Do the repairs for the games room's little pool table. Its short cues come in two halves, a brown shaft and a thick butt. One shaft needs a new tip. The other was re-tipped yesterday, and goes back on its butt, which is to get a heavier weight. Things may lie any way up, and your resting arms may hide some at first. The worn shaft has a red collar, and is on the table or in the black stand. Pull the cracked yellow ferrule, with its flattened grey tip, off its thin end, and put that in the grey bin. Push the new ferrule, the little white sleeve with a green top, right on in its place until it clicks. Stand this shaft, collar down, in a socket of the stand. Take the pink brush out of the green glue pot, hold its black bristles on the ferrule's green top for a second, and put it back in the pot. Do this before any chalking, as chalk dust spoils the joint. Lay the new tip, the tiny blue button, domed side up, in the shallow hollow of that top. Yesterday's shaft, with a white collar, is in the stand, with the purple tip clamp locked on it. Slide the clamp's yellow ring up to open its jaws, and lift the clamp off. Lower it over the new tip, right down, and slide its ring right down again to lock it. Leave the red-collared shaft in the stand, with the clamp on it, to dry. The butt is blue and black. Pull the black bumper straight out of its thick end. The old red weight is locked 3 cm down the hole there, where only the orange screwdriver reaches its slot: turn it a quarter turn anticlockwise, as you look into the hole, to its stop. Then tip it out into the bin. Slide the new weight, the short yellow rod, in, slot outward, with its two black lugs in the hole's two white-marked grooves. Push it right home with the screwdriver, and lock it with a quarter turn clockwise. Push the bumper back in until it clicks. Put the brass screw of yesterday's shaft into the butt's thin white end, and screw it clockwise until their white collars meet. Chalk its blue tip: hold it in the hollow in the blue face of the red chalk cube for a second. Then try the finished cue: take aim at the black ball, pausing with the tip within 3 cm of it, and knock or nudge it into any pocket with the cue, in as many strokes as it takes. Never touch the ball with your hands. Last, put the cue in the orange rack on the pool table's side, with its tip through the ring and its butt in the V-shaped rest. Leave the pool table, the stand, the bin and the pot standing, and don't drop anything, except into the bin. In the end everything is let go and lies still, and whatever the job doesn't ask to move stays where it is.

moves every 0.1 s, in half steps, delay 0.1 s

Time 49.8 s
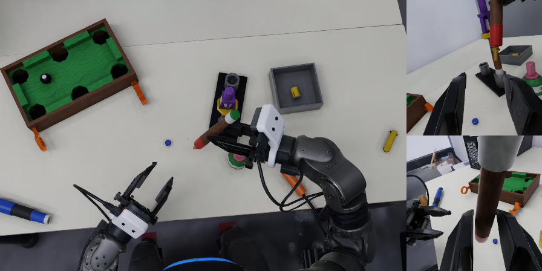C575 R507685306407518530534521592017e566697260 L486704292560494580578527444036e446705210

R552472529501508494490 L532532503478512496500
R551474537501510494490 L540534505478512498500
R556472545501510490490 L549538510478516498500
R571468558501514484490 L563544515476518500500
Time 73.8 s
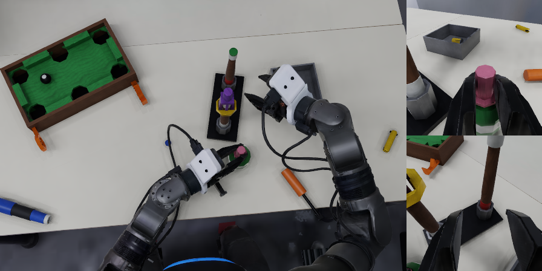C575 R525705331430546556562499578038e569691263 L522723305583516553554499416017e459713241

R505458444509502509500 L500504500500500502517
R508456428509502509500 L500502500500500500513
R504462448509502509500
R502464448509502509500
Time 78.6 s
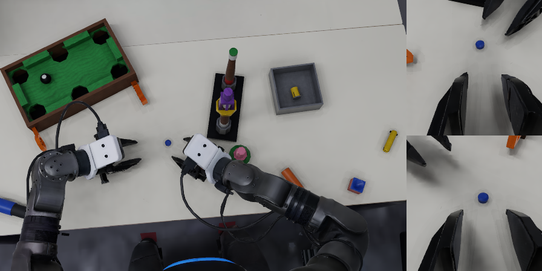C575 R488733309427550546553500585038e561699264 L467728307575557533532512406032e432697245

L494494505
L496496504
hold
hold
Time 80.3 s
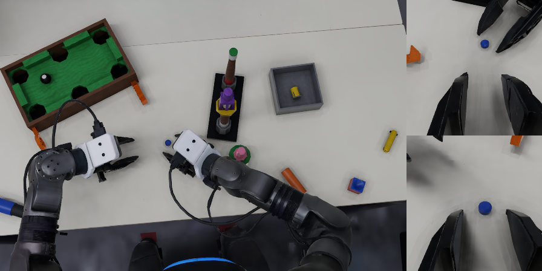C575 R482737312428550548556501583038e554702266 L467727307575557534533513406032e432696245

R495506508
R500506502500502498462
R500506500500500498462
R500506500500500498476
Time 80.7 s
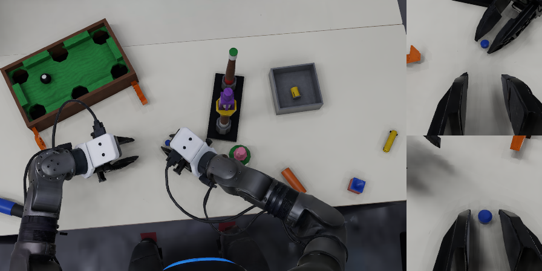C575 R482737313428549549556501583012e552702266 L467727307575557534533513406032e432696245

R500506500498500498489
R502506498498500498489
R502506498498500498489
R502492498 L519480514505496490500
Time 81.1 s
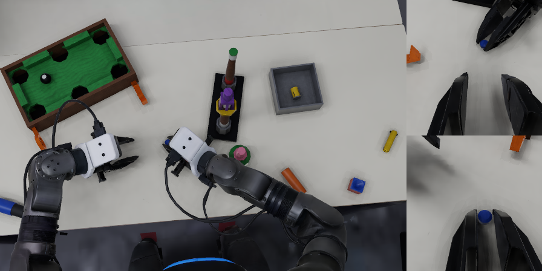C575 R481737313428549549556500583012e552702267 L467727307575557534533513406032e432697245

R502478498 L536458527512492481500
R500468498 L543446534516492477500
R509450493 L553436539519490471500
R515432487503502506490 L558428545521488468500
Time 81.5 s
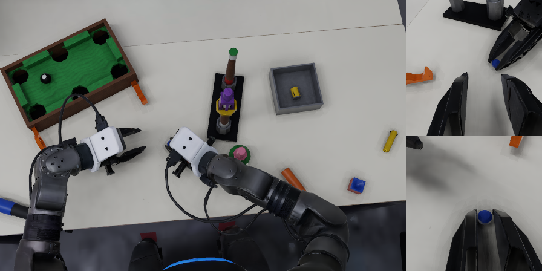C575 R483735312430553548556500583012e555700266 L473720313579544542540516410032e435698247

R541418471503502506490 L564422552523486466500
R558414455501504508490 L562422553525484466500
R571408450501504508490 L560424553523484466500
R568402452503502510490 L558426553523484466500
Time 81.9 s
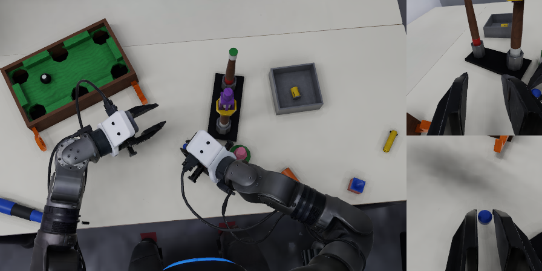C575 R495724306432554550559500580012e565695263 L484706323581520555552518417032e440701251

R563408467503502508490 L539452533516492477500
R550412476505502510490 L517482513507496491500
R546422482503502508490 L504498502
R547424492503504508490 L508498499
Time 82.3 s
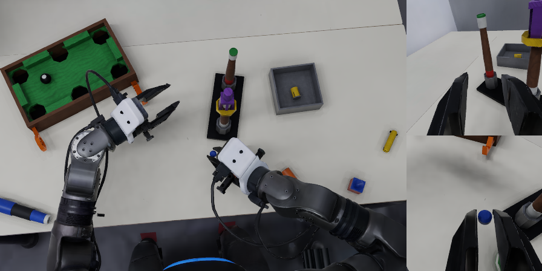C575 R508712301434553552561499579012e577684255 L487701327580509560558518420032e444703254

R546422500503504508490 L508498499
R546422506505504510490 L508498499
R545422518505504510490 L508498499
R543420532505506508490 L506500499
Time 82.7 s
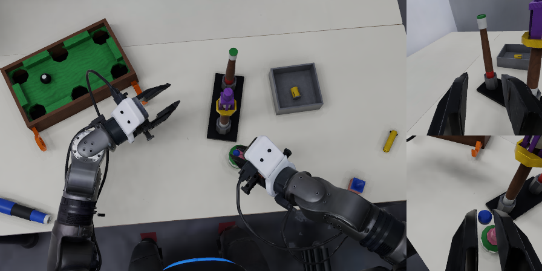C575 R517703300434554553563501577012e582672249 L488700327580509560558518420032e444703254

R542418544507508509490 L504500498
R537428557505508506490
R530434571507508507490
R528446575504510504490
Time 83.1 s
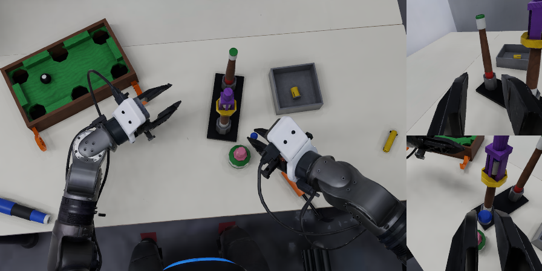C575 R523690309434549557565499576012e582665249 L488701327580509559557518420032e445703254

R522482574496512504490
R511494579494512503490
R507500585496512500490
R507508585496512496490
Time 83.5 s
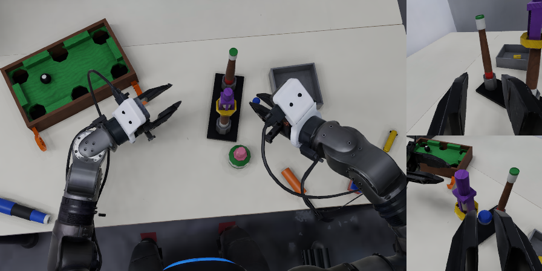C575 R523685322435547559568501573012e579668260 L488700327580509559557518420032e445703254

R499512584498512498490
R497512580498512498490
R501504558502510498490
R502502548502508498490
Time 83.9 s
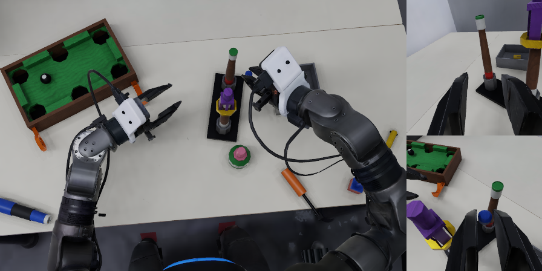C575 R520689334438550561571502570012e572671270 L488700327580509559557518420032e445703254

R494498542504506502490
R488494541504504502490
R495490538506506503490
R495486534508504503490
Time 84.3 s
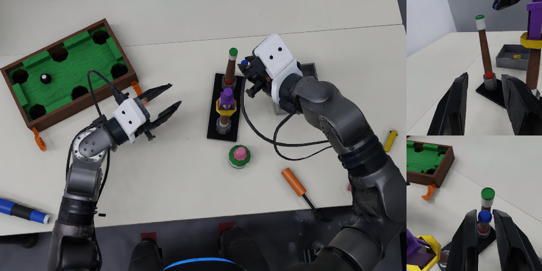C575 R518691340440552561572502569012e568672274 L488700327580509559557518420032e445703254

R496486528508504503490
R494484526508502505490
R494482524508502505490
R494480524508502505490
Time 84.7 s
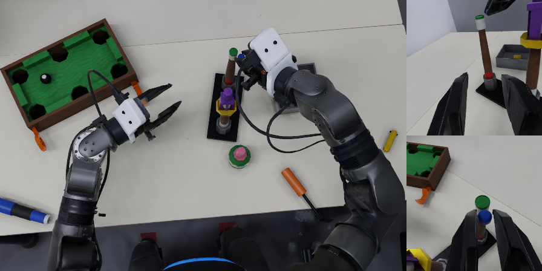C575 R517693343441552562573502568012e565673276 L488700327580509559557518420032e445703254

R494480522506502503490
R496478518506502503490
R499480512506502503490
R499480508508500505490
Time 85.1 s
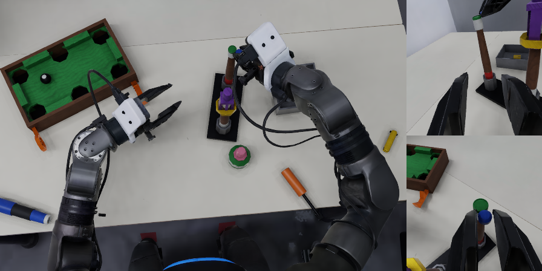C575 R517693345441552562573502568012e564673277 L488700327580509559557518420032e445703254

R499480508508500505490
R499480508508500505490
R499480508506500503490
R499480508506500504490
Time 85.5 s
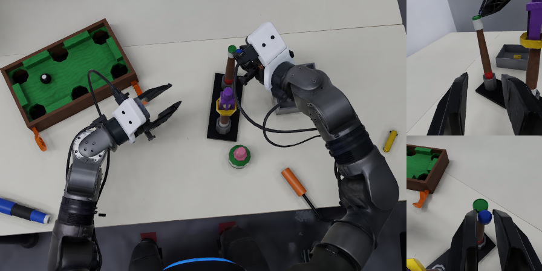C575 R517692345441551562573502568012e564673277 L488700327580509559557518420032e445703254

R499484506
R498490502
hold
hold
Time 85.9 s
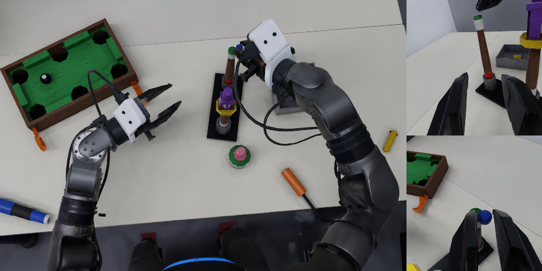C575 R517690346440549563573502568012e564672278 L488700327580509559557518420032e445703254

hold
R496502500500500498490
R490506501498500496490
R486510501499500494490
R490512501499500494490
R498512500
